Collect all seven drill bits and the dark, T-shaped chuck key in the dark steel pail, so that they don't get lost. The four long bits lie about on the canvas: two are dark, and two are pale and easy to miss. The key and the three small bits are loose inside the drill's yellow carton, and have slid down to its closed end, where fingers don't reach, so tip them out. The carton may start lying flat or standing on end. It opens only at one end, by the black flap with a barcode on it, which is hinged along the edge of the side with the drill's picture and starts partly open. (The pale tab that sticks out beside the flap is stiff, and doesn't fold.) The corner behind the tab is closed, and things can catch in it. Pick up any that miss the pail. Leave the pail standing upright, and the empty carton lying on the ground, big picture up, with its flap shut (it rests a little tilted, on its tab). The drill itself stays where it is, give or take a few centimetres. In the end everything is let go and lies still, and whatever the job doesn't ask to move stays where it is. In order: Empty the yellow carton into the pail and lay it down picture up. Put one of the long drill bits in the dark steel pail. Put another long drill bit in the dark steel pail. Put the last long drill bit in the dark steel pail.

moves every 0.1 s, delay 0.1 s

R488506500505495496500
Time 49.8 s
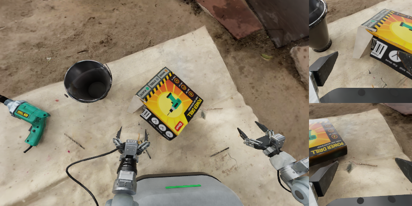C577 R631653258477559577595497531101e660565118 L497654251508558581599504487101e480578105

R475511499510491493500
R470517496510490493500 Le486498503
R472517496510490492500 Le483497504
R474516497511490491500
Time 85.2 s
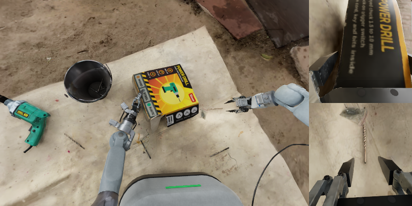C577 R635697282468595498487498599046e673566216 L508694300538518590499402520100e477612171

L500502498
L500502498
L500502498
L500502498
L500502499
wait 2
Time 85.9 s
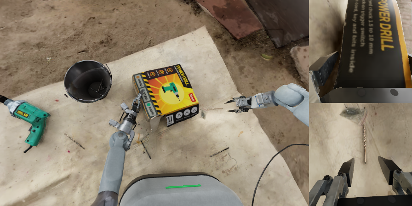C577 R635697282468595498487498599046e673566216 L508695300539518590499402520100e477612171

hold
hold
L495496489
L490492478
L485493469
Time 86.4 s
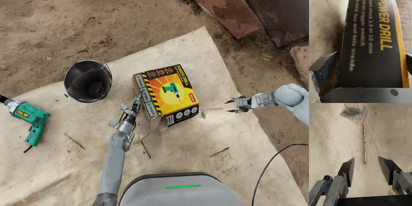C577 R635697282468595498487498599046e673566216 L507693296539518590499402520100e475611167

L485493468499501501500
L487494468497503502500
L488495470495504503500
L493496471493506505500
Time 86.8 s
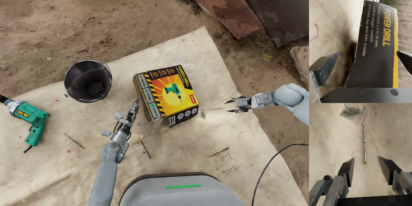C577 R635697282468595498487498599046e673566216 L502692283542524588503403525100e467606155

L496497473491508506500
L498497475490509507478
L499498476490510507478
L501498476489510507475
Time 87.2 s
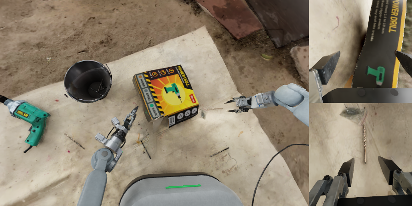C577 R635697282468595498487498599046e673566216 L501693272549540578515408537089e459600148

L501499476489510508486
L503497477489510508483
L503498477488510508489
L504497477489510508484
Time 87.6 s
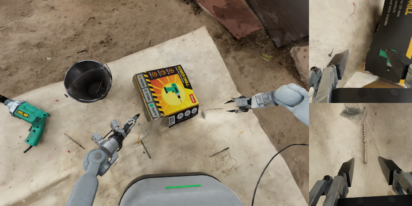C577 R635697282468595498487498599046e673566216 L501695261553559561531419550064e450593145

L504498478489510508489e476483509
L505500477488510508487e477484514
L507500478488510509492
L509499479488510508495
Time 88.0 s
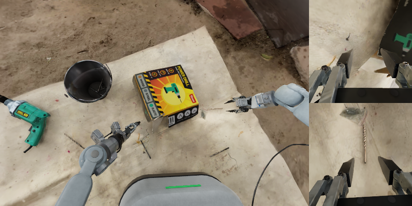C577 R635697282468595498487498599046e673566216 L502696250551577538550437560047e441587149

L509499480488510507500
L507500481489509508500e489495523
L507500481489509508500e489496525
L507501479488510508500
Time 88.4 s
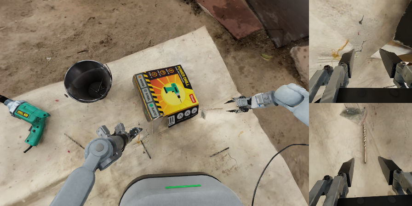C577 R635697282468595498487498599046e673566216 L504697240545588515565456562046e439587156

L508501480488510508500
L509502481488509508500
L510502482488509508500e505509528
L507501491493505504500e500502522
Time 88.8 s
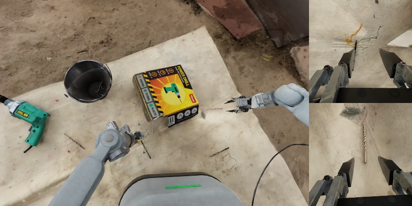C577 R635697282468595498487498599046e673566216 L507698230535593492577476559046e439589165

L504501492494505504500
L500503486492506506500
L507502489493505504500
L504501494496503502500e500500515
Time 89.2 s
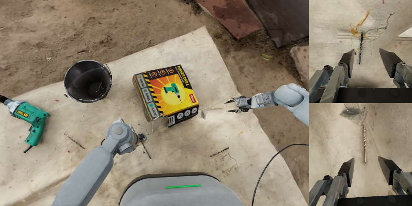C577 R635697282468595498487498599046e673566216 L507699226528594482582486555046e441591172

L502501495496502502500e498497517
L499501494496503503500
L502502494496503503500
L504501493496503503500
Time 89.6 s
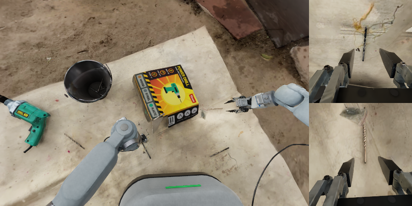C577 R635697282468595498487498599046e673566216 L508699224524594475585493553046e441591177

L504501494496503503500e500498519
L503501494496503502500e498495522
L499501498498502501500
hold
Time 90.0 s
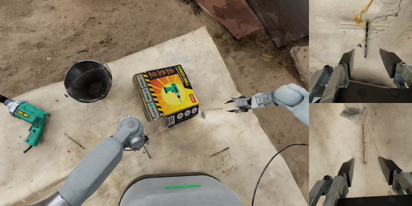C577 R635697282468595498487498599046e673566216 L509700221520593468587498549046e442592183

hold
hold
hold
R499511500500501500474 L502511499500500501474
